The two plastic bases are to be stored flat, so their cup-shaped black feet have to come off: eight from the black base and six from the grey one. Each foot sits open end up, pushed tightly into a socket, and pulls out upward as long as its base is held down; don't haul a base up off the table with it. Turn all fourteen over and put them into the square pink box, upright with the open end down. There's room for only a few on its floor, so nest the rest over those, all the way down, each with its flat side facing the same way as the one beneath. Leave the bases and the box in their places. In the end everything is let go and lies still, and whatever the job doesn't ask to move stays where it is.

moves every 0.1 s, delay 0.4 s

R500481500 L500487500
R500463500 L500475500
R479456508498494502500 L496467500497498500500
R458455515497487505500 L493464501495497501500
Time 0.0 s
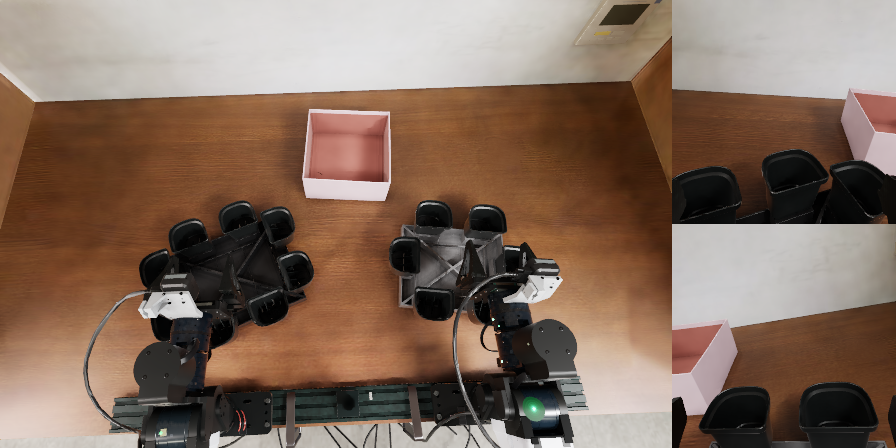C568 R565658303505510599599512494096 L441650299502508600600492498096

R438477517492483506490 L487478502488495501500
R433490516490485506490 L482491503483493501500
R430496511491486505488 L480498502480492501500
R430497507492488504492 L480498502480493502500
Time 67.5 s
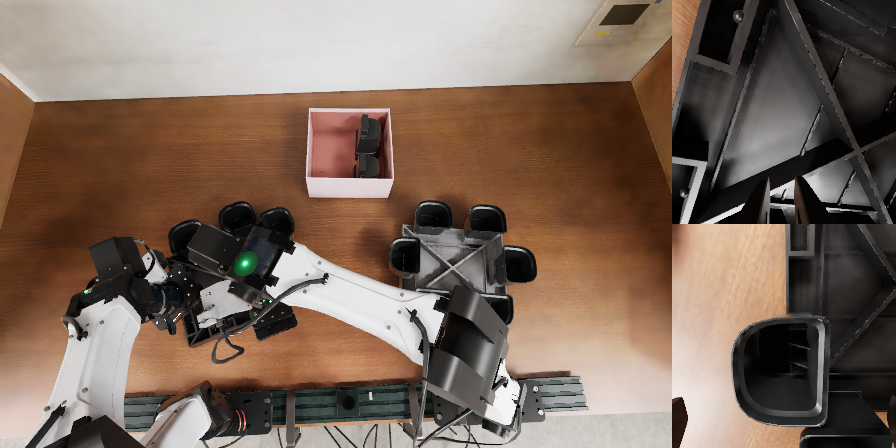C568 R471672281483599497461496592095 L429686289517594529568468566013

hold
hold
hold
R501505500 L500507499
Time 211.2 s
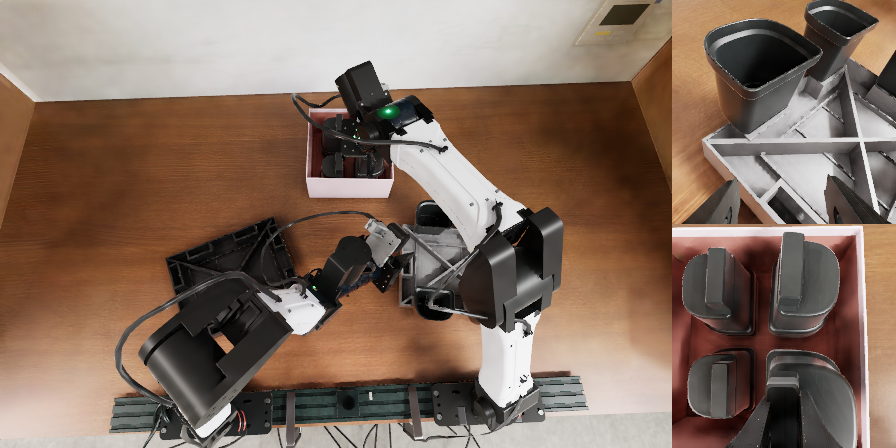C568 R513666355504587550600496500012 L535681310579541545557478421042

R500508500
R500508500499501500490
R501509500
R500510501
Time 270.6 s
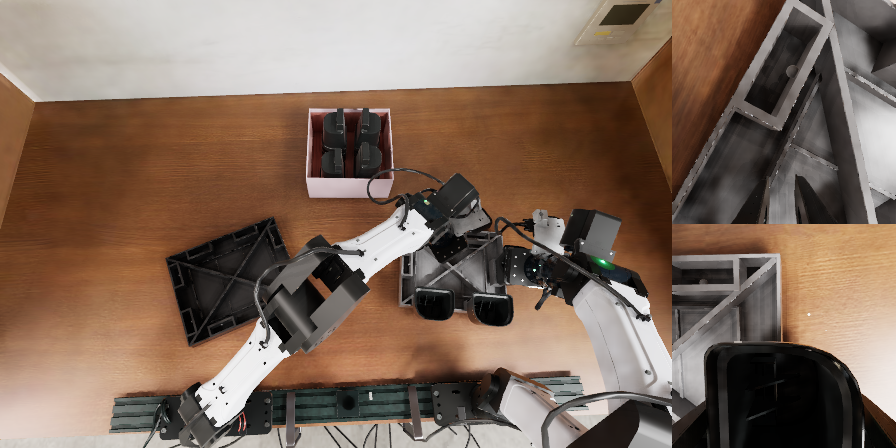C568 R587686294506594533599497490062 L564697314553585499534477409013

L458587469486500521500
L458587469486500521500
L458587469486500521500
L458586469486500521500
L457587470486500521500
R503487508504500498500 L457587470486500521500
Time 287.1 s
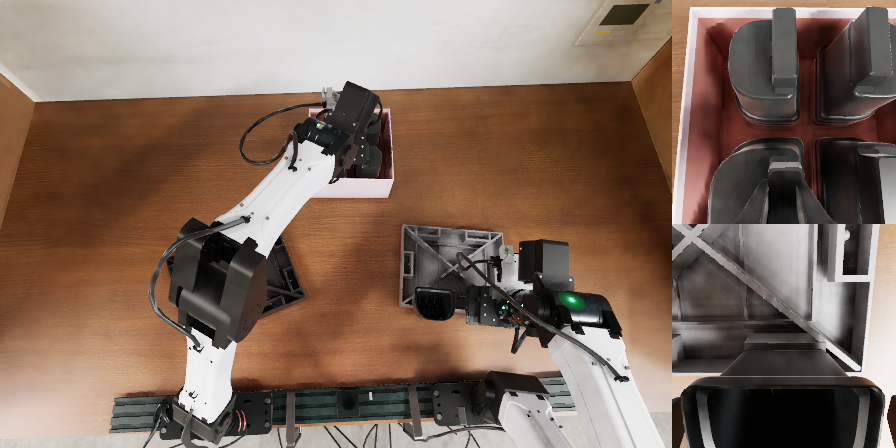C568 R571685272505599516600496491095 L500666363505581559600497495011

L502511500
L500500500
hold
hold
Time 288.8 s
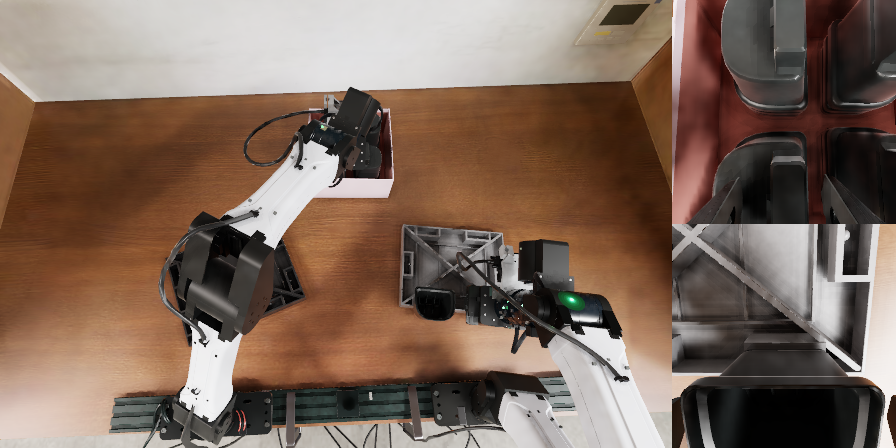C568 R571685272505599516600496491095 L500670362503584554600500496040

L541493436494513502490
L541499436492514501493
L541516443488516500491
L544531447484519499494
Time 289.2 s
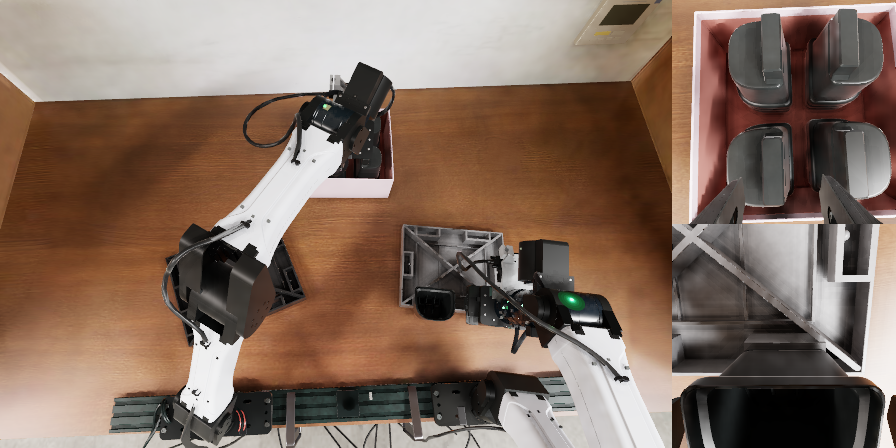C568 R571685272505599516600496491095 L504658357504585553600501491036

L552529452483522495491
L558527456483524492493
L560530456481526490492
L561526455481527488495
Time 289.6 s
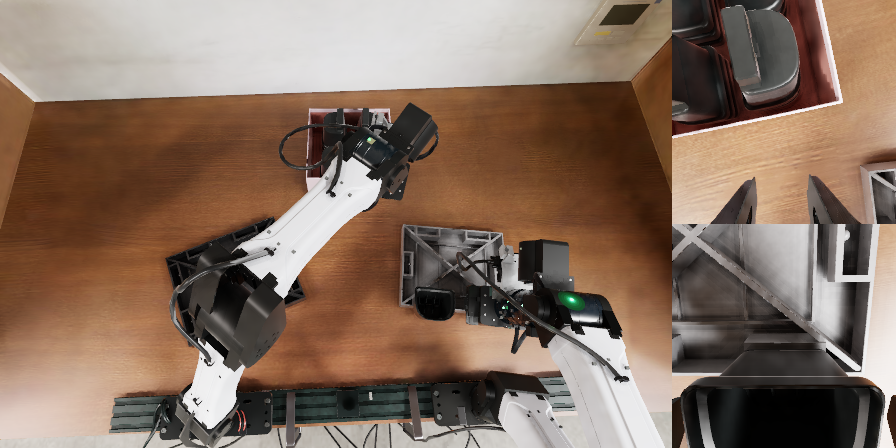C568 R571685272505599516600496491095 L518663338509590542597503474024

L559527453481527486500
L558530451481527485500
L541541459484521489500
L524550467487515493500
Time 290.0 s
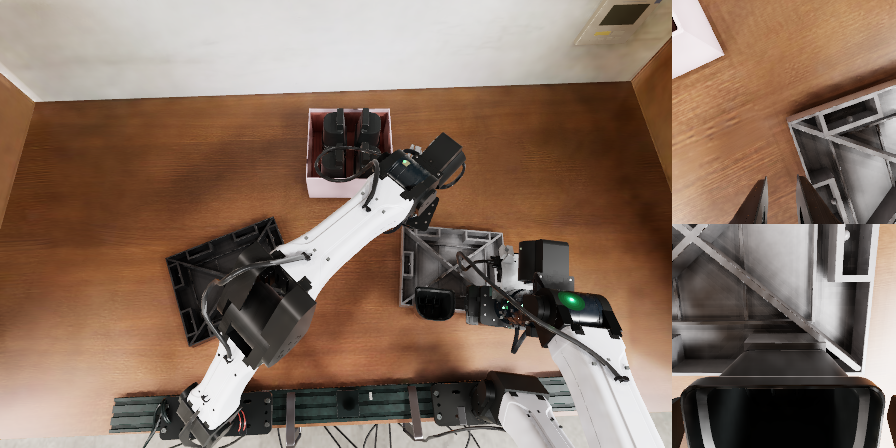C568 R571685272505599516600496491095 L535674324520596521588491454014

R500500500500501500494 L509545478491509497500
R500500500500501500494 L501540483493505499500
R500500501500500500488 L498527487495504501500
R499500500500500500488 L496518489496503502500
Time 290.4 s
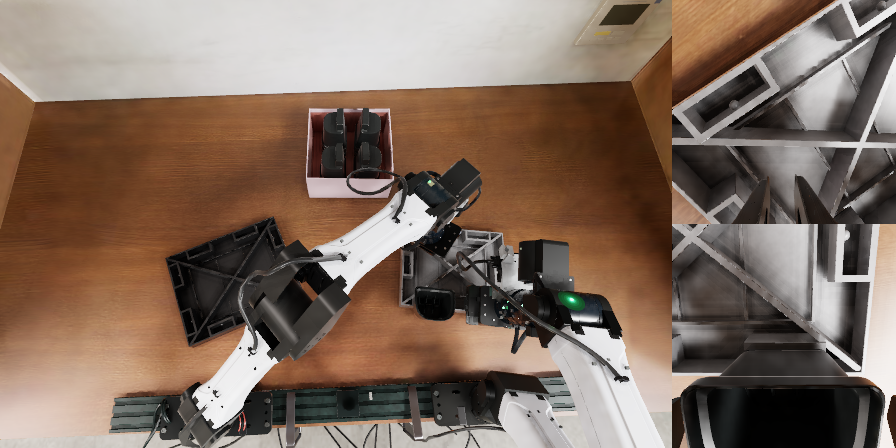C568 R571685272505599516600496491095 L550688311532595499574474438013

R499500500500500500488 L492518489496502503500
R500500500500500500488 L488524487495501506500
R500500500500501500488 L472550479492501513500
R500500500500500500488 L457576471488501521500
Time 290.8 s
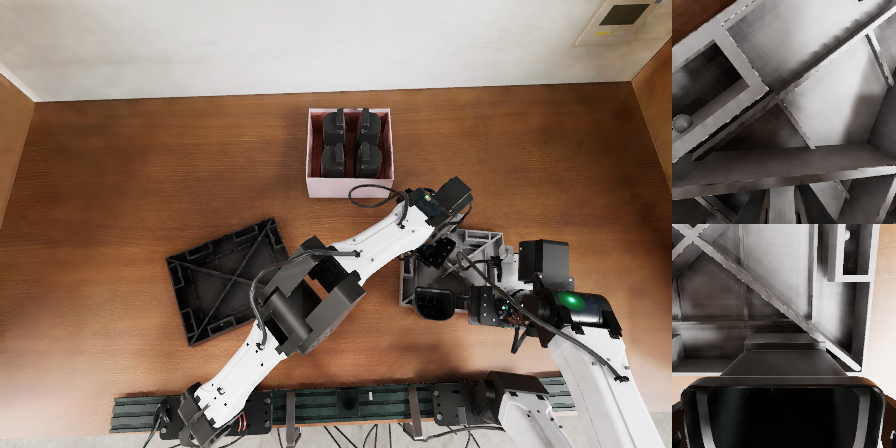C568 R571685272505599516600496491082 L550699308532594492572470437013

R499500500500500500494 L458574471488501520500
R500500500500501500494 L461571473488501519500
R500500500500501500494 L461571473489501519500
R500500500500501500504 L462571473489501519500
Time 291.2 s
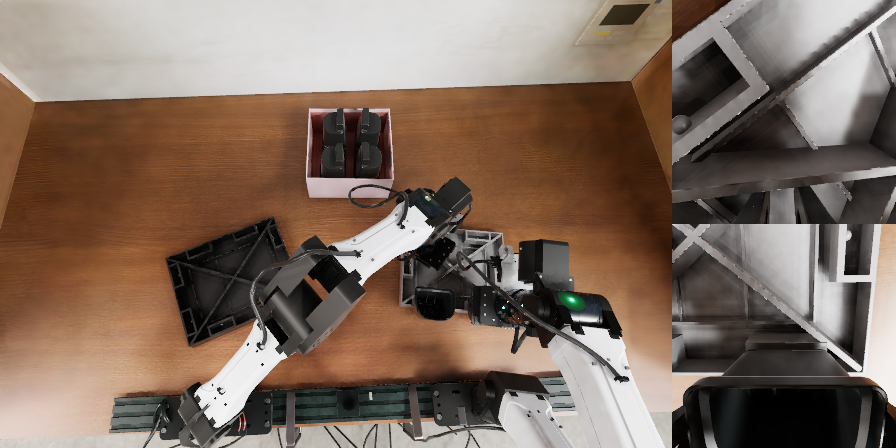C568 R571685272505599516600497491076 L550699308532594492572470437013

L461571473489501519500
L461571473489501519500
L461571473489501519500
L461571473489501519500
R501488509505500499500 L461571473489501519500
R502476518510500498500 L462571473489501519500
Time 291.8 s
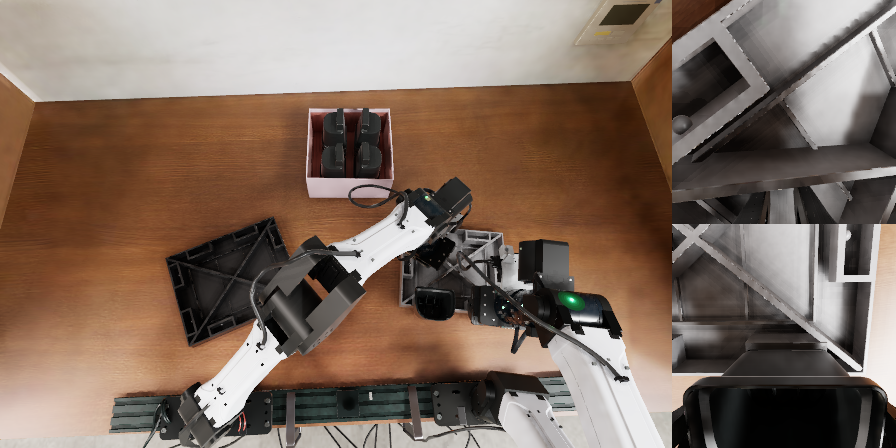C568 R570685272505599516599497490076 L550699308532594492572470437012

R502467516510500498500 L462571473489501519500
R502459514509499498500 L461571473489501519500
R502450514508499499500 L461571473489501519500
R502448513508499499500 L461571473489501519500
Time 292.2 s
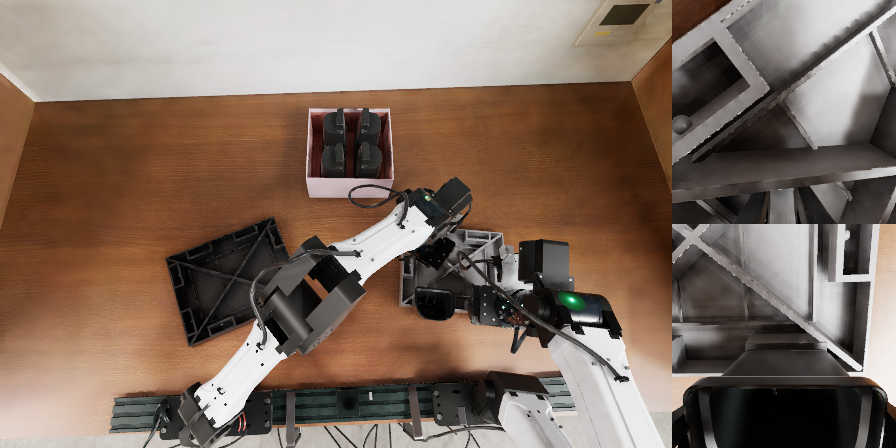C568 R570685272505599516599497490076 L550699308532594492572470437012

R501467504501499499500 L461571473489501519500
R500482498497498500500 L461571473489501519500
R498471501498499502500 L492519491497501503500
R496453507502499503500 L522467509506502488500
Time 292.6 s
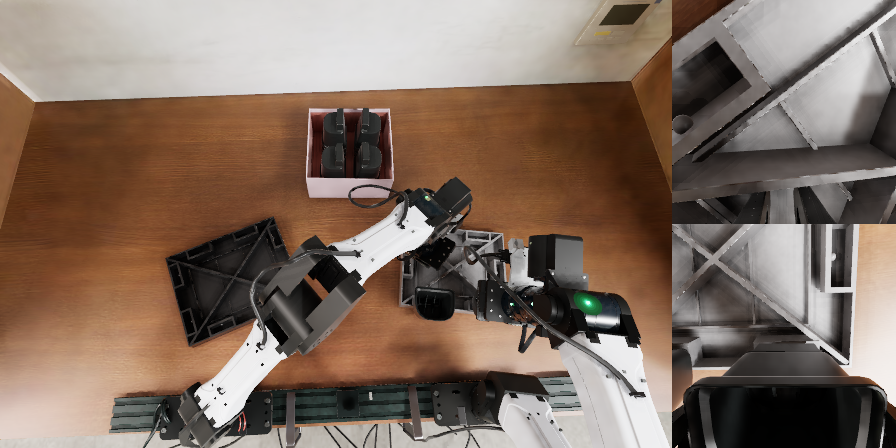C568 R571676274506598520599497489076 L550699308532594492571470437012

R486451527514501511500 L517449504504502490500
R476461539523502519500 L511431501503502493500
R468474540524501527500 L493425505497492492500
R464477537524500530500 L478425511494483488500
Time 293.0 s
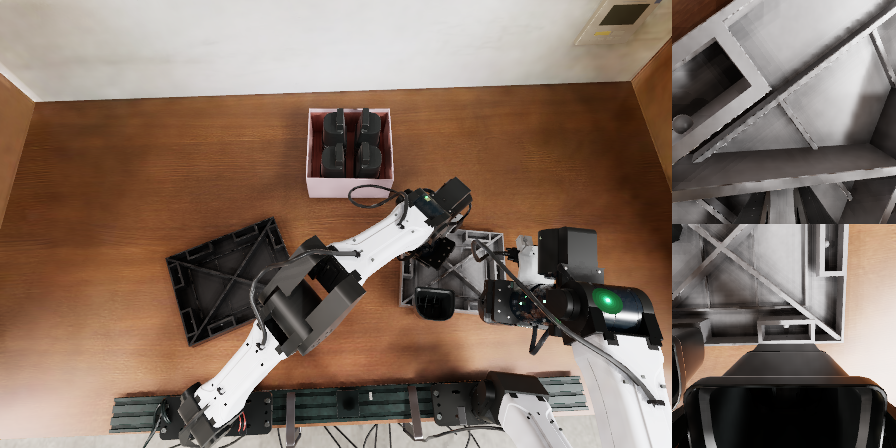C568 R570668271505599515599497488076 L550699308533594492571470437012

R462478535521497532500 L463430517488471483510
R460481533518494533500 L447439522482461481510
R459478535517491534500 L444448520476457479513
R458478534515489535500 L446452512472456477509
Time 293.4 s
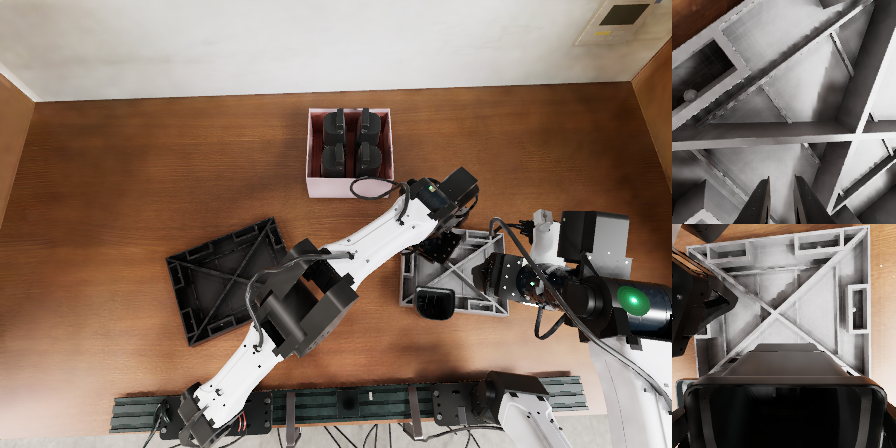C568 R565658285492592538598515486076 L550689308534593491572468439012

R456477530512485535500 L453453508469457474512
R453475525511481535500 L457452508467459473508
R452475518509477534500 L460450512465461471512
R451477511507475533500 L461450515464463469509
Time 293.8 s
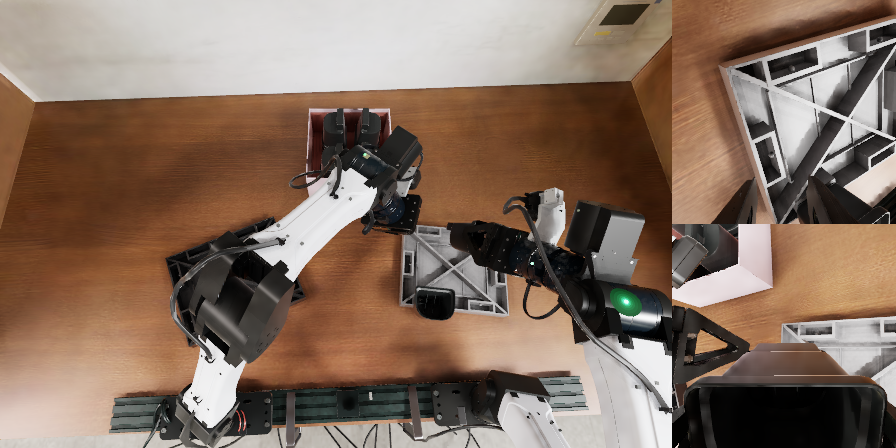C568 R555652301467572560590544496076 L532674317551586494583449477027

R446483503504472531500 L460448517464465467509
R444488496501470528500 L459445517463467466505
R442500495497476520500 L466447512464473467500
R443508496494483513500 L474450506465478468500
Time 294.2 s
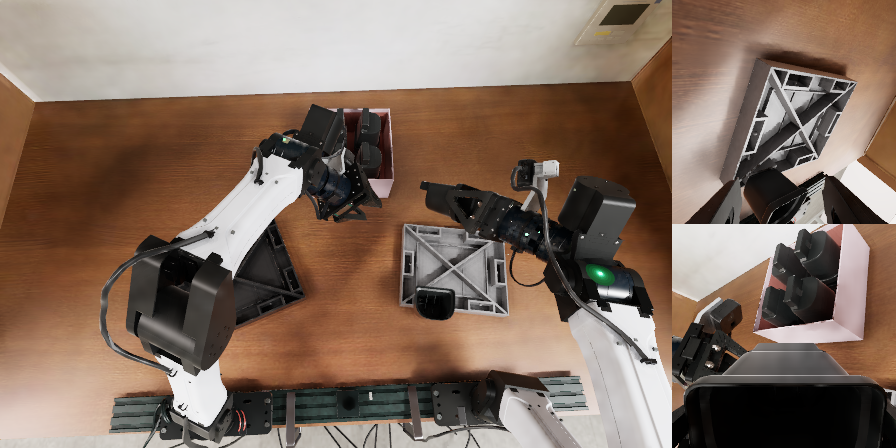C568 R543643314439545566571568519076 L515664325572570498567433532043

R451513500493490507500 L500463493473488477500
R462514506493496504500 L520473484481495485500
R480512507495501501500 L521478483489499491500
R492509506496502500500 L515480483493501494500
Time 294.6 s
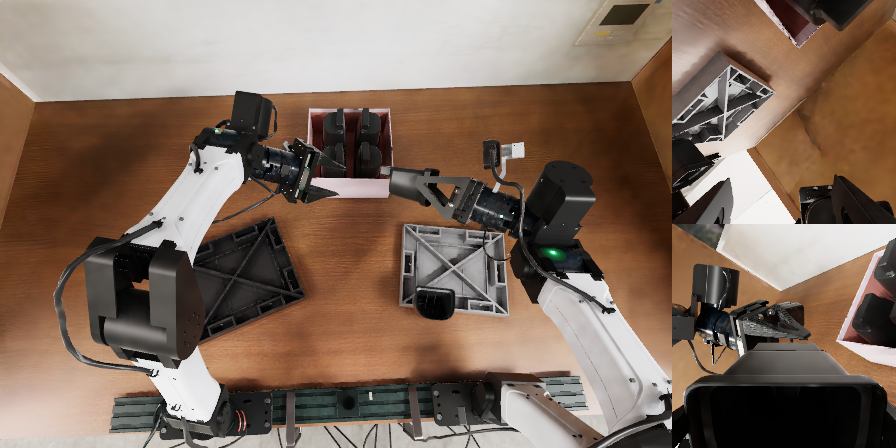C568 R526637317417520551545578543076 L501654335588548508527437573049

R499505504 L507481487496501496500
R499504503 L503482490499501496500
R498504502 L503482490500501496500
R498504502 L503483490501501496500
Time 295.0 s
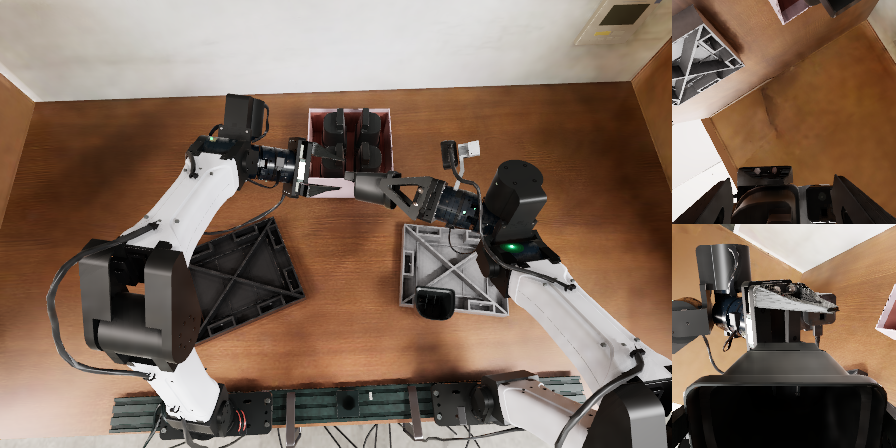C568 R515639317412518544538583541076 L503650335592538509512450585049

R498503501 L503485492501501497500
L503491495
L502498497
L501501498
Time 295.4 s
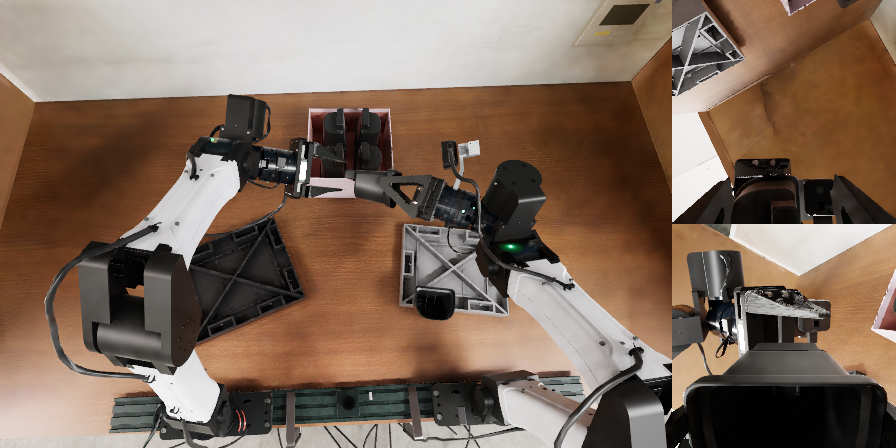C568 R515640318413519545538584539076 L504649334593537509511452587049

hold
hold
hold
hold
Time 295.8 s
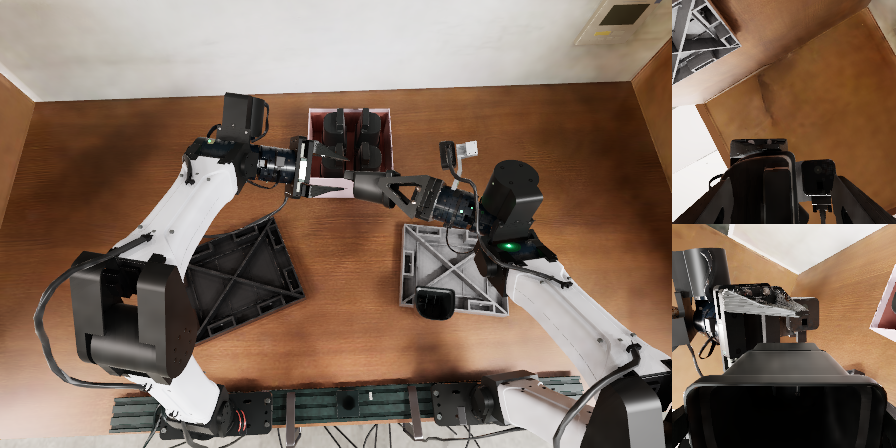C568 R514641318413519545539584539076 L504645332594535508511451586049

L508498497499501500500
L516496493498502500500
L518496493498501500483
L514496495499500501483
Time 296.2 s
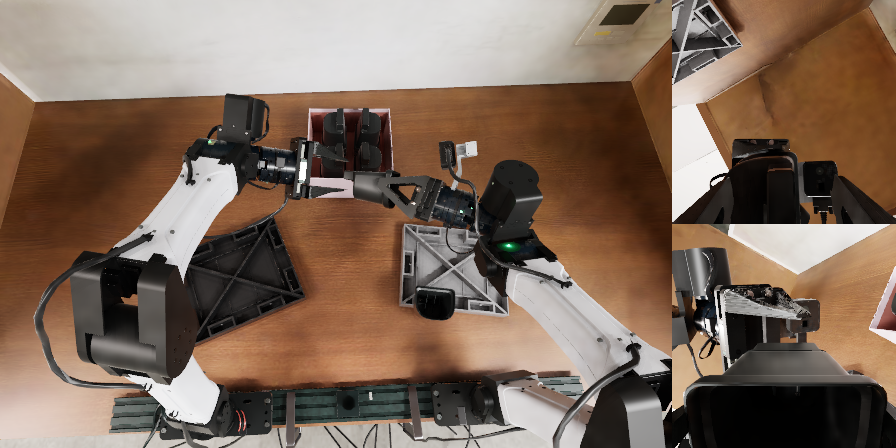C568 R514641318413519545539583540076 L504646332594535508511451587049

L505499499498498501491
L501501502
hold
hold
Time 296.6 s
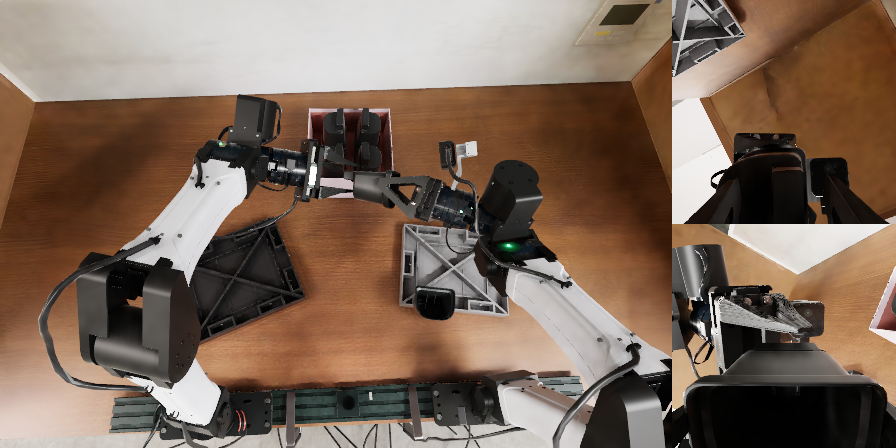C568 R514641318413519545539583540076 L509645330594534505513452587037

hold
L501501501501500501467
L501501501501500501467
L500500500501500501489
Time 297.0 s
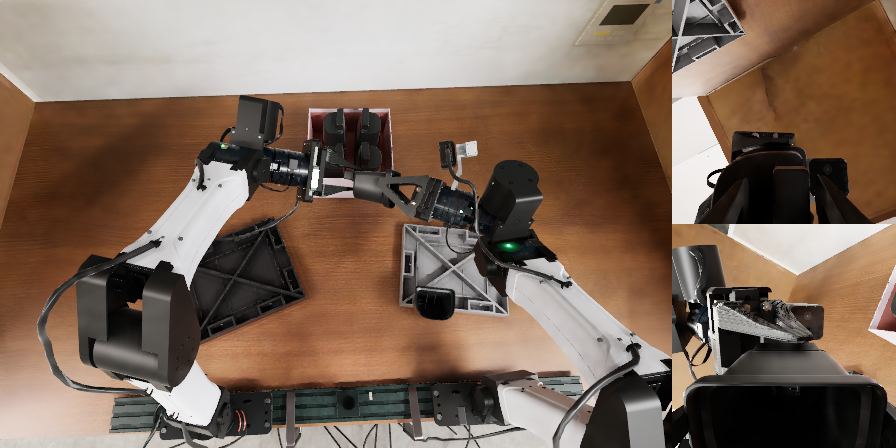C568 R514641318413519545539583540076 L510644329594534505512454588033

L500500500500500501490
L500500500500500501490
R500499500500500500514
R500499500500500500514
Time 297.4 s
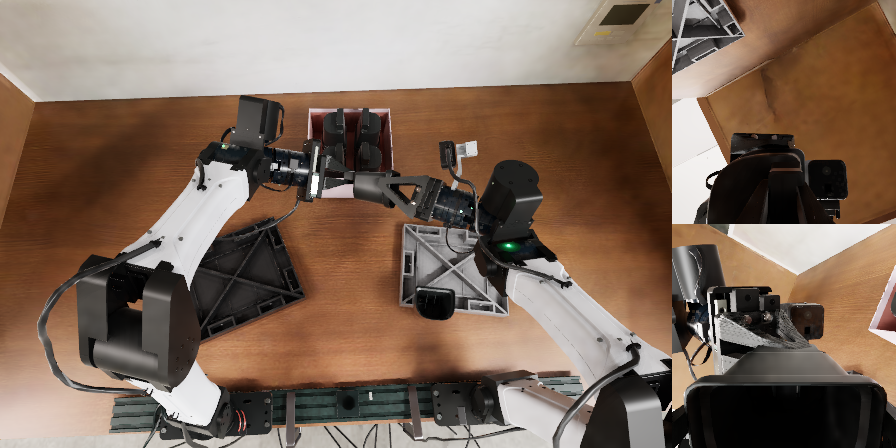C568 R514641318413519545539583540076 L510645330594534506512453588011

R500499500500500500508
L498498503
L498497503
L498497503
R515493493501501500507 L487498514504499501490
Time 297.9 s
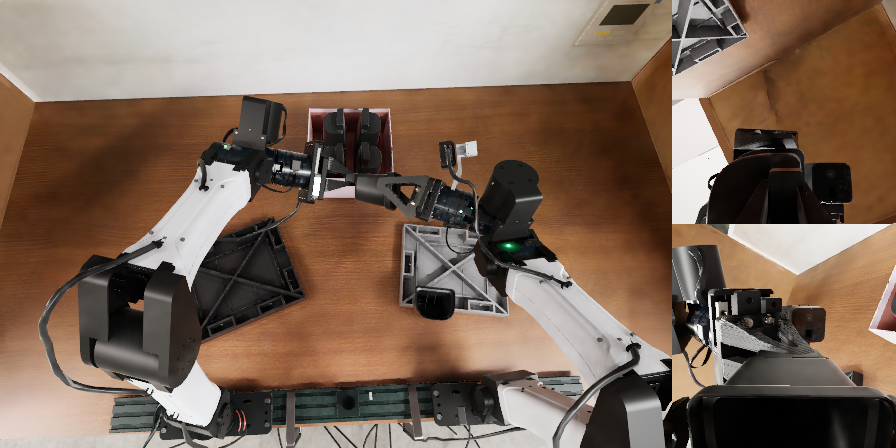C568 R514641318413519545539583540089 L511645329593536505513454588011

R531487486501502499507 L476499526506499503490
R541498483493510495493 L481496539518501512490
R543513484486516492491 L490498546527502522490
R541526486481521488488 L495496545534505530490
R544533490479524484488 L492494543537506535490
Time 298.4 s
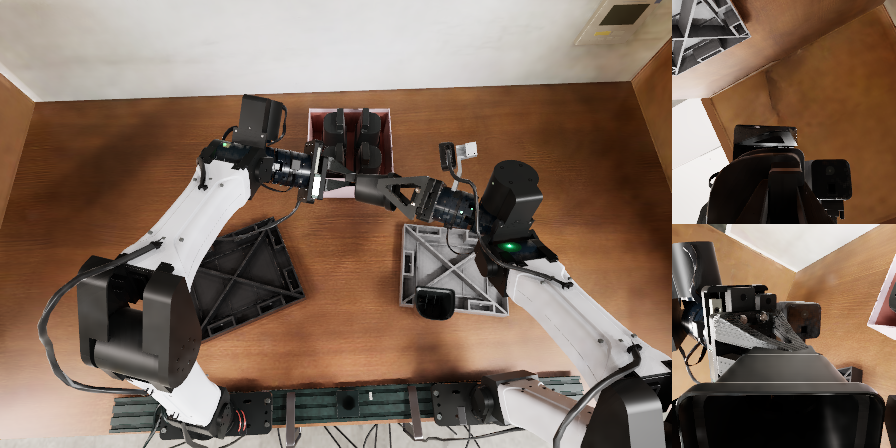C568 R516641317413521545539584537094 L510644329593537505514454588011

R548539497479524480488 L490498539537508538490
R552541504480522477488 L485503536536508541490
R555539509481519475488 L482510534533509544490
R557541509481517473488 L481514532532510546490
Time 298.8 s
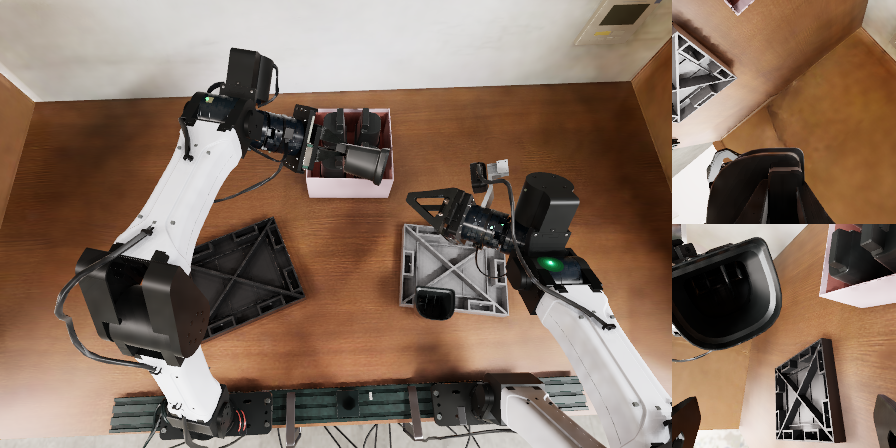C568 R527645310422539550549587509080 L505636341584552515526438574011

R559542506480514472488 L483520534531512547490
R561541504480511472488 L485524535530512549490
R558540498480507474489 L488540534525512551490
R553538493479505475493 L491553532522512553490
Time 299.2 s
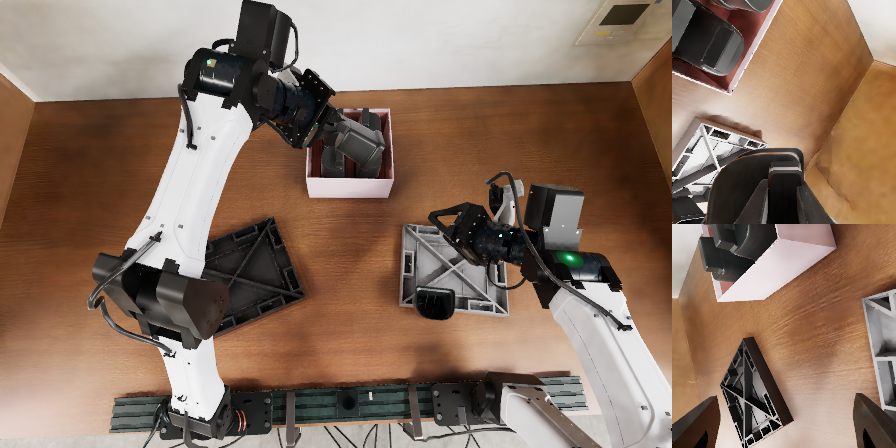C568 R540660307443568546564572472061 L502630349563571532556430544011

R538537491485502481500 L493550528519510551490
R526535494491501487500 L492546521516508549490
R517523496496501492500 L489539515512504536490
R511517492496501495500 L487537510507500525490
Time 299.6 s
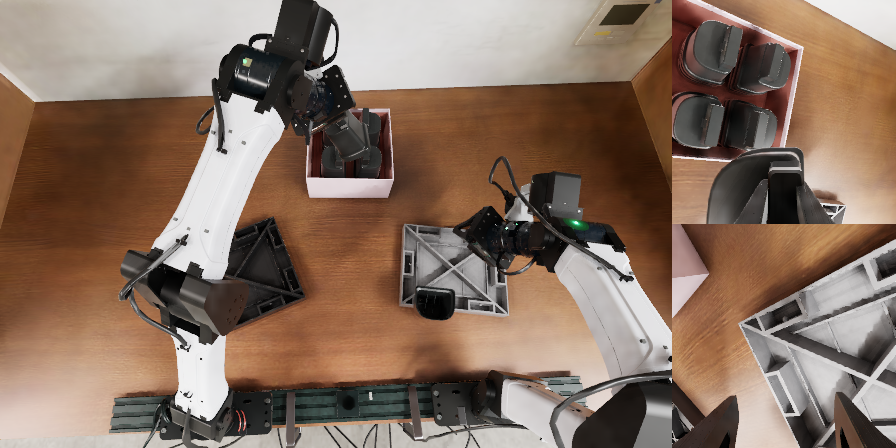C568 R556675306466590528574544449044 L501632358537578550587452513011

R508512491497501497500 L485529504502498516490
R507510492497501498500 L488513503502498509490
R506509492497501498500 L493505502502498505490
R506509492497501498500 L495503501502498504490
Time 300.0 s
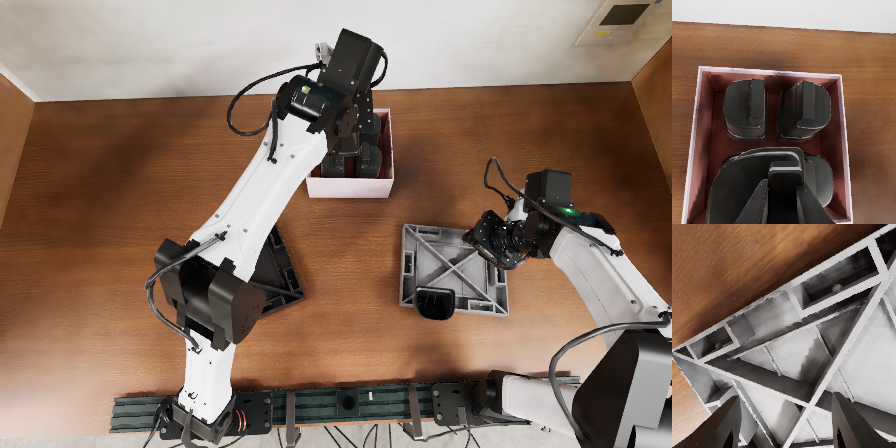C568 R562683305477595520578531445043 L503643363513577563599487496011

R504508493498501499500 L496502501502498503490
R503505496 L496503500502499503490
R501502498 L497502500
hold
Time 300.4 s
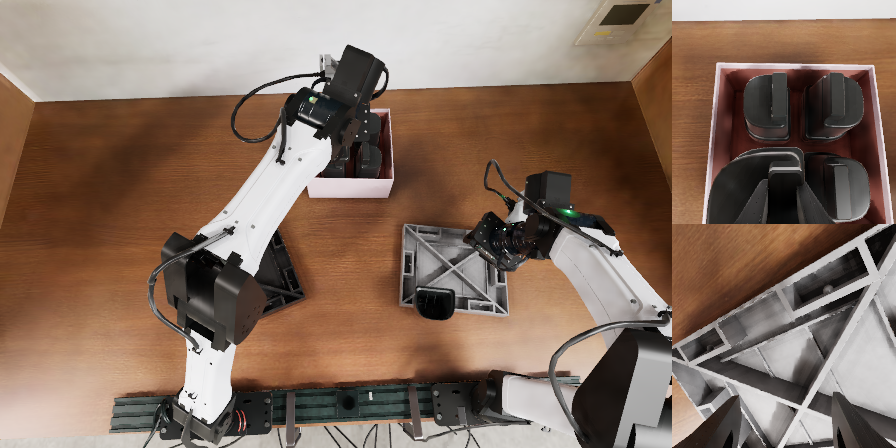C568 R563684305478596519578529445043 L501647364506577564600495496011

L500496500
L501497500
L501498500
hold
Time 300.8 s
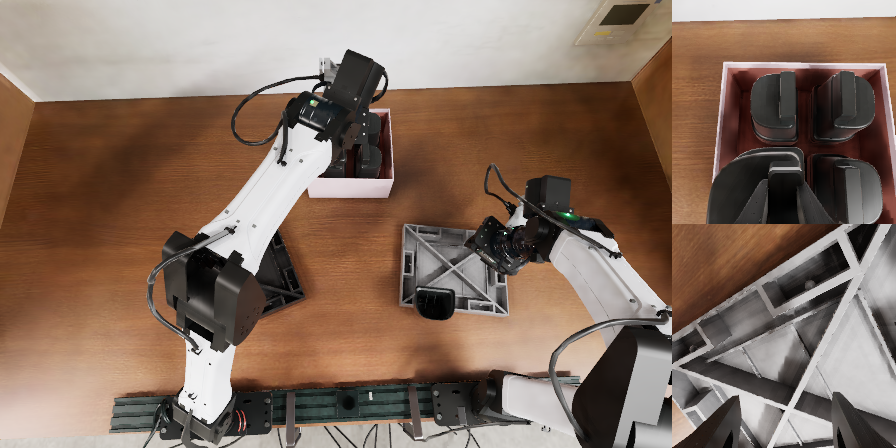C568 R564685303479596518578528444043 L499649364503577564600498497011

hold
hold
L498504499498500499490
L497507498498501498490
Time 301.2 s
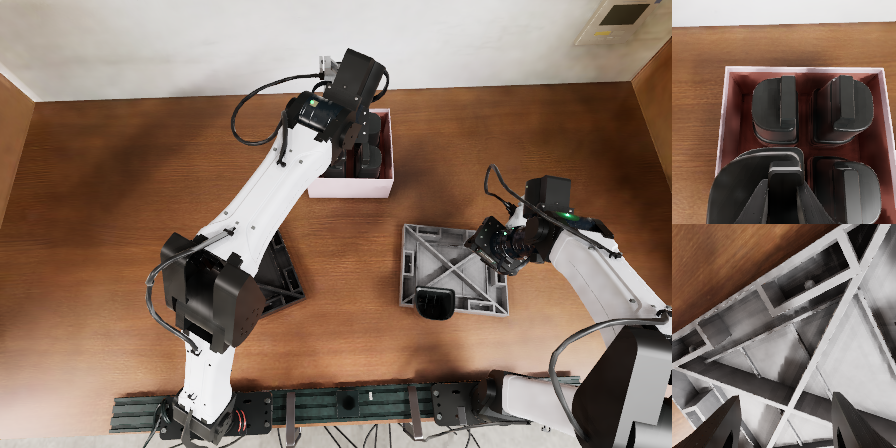C568 R564685303479596518578528444043 L499648364503576565600498497011

L498510496500501497490
L499511494503501496490
L499512497503501496490
L499512500503501497490
L500510502
L499508500
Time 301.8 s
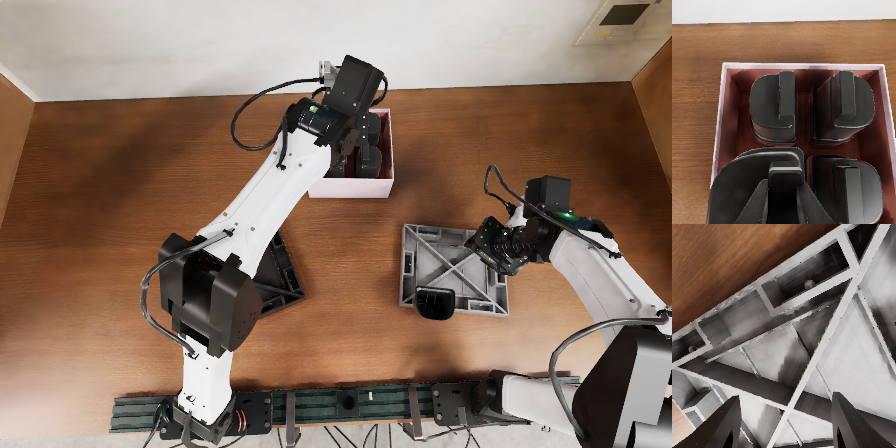C568 R564685303479596518578528444043 L499650364505575566600497497011

L499503500
hold
hold
hold
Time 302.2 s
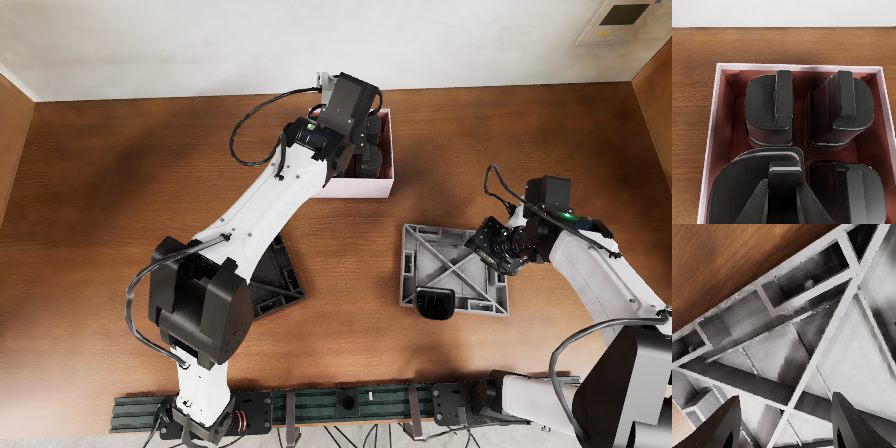C568 R564685303479596518578528444043 L500653363507572569600494496011

L499504501498500499490
L500507501
L501509501498500500490
L500512501497500501490
L500515502497500501490
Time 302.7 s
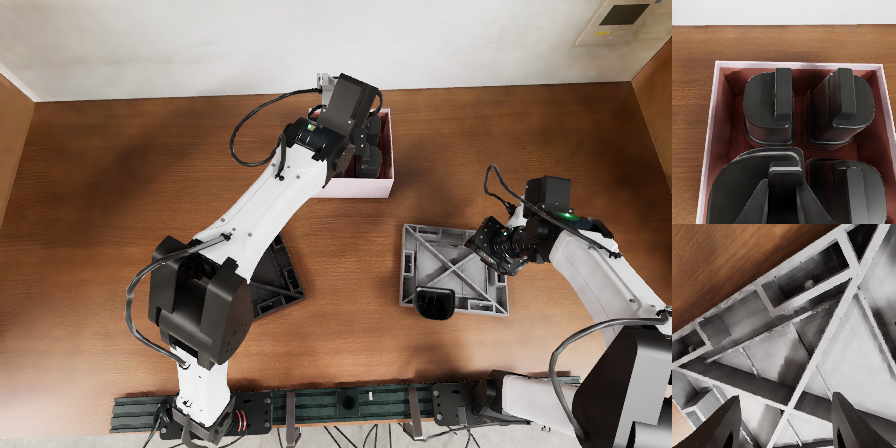C568 R564685303479596518578528444043 L500653363507572569600494496011

L500518502496500501490
L500521502496500502490
L500523502495500502490
L500526502495500503490
L500529503494500503490
L500531503494500503490
L500533503494499503490
L500532502494499503490
L500532502494499503490
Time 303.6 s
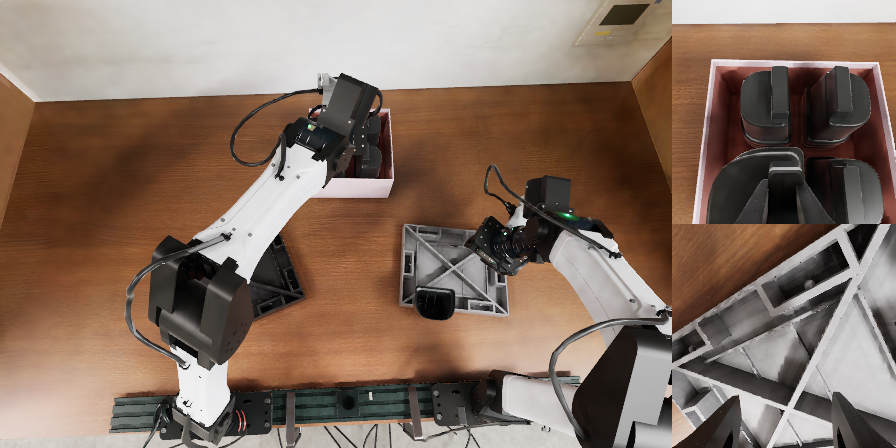C568 R564685303479596518578528444043 L500653363508572569600493495011

L499533502494499503490
L499533502493499503490
L499531502494499503490
L499531502494499503490
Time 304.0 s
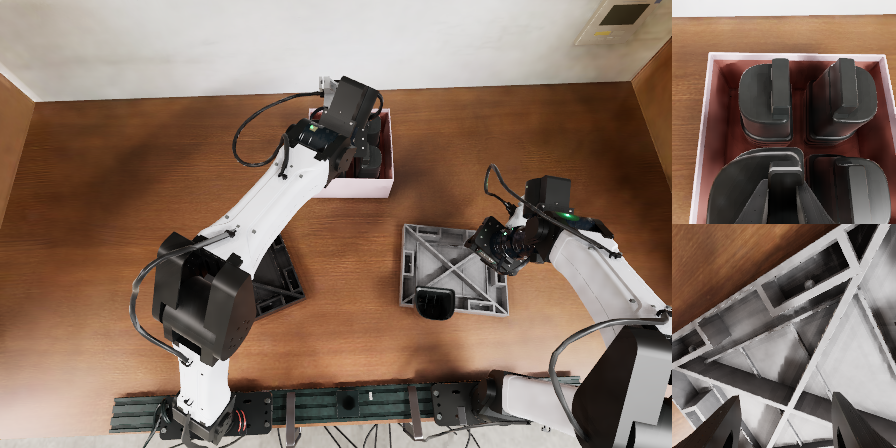C568 R564685303479596518578528444043 L500656363507573567600494495011

L499530501494499503490
L499530501494499503490
L500528502495499502490
L501525502496499502490
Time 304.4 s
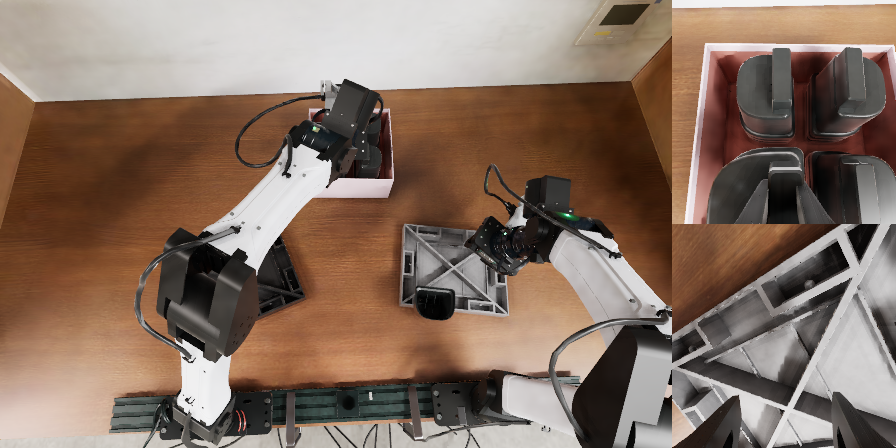C568 R564685303479596518578528444043 L500659363506575566600495495011

L501523502496499502490
L500523502496499502490
L499523502496499502490
L499523502496499502490
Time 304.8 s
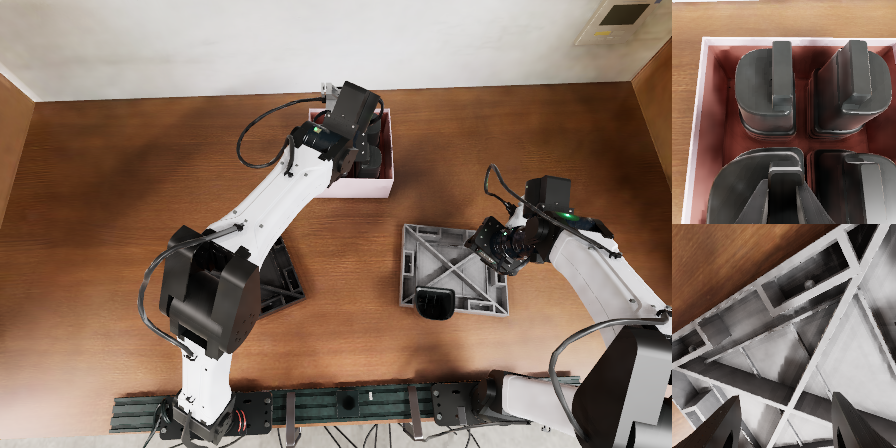C568 R564685303479596518578528444043 L500661363506576565600496495011

L499523502496499502490
L500519502497499501490
L500510501
hold
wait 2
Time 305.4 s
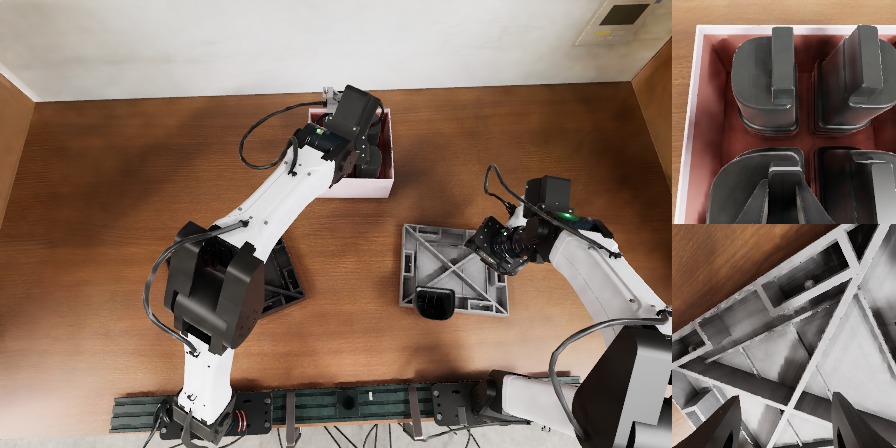C568 R564685303479596518578528444043 L500665363505577563600498496011

L500500500500500500530
L500500500500500500530
L500500500500500500521
hold
hold
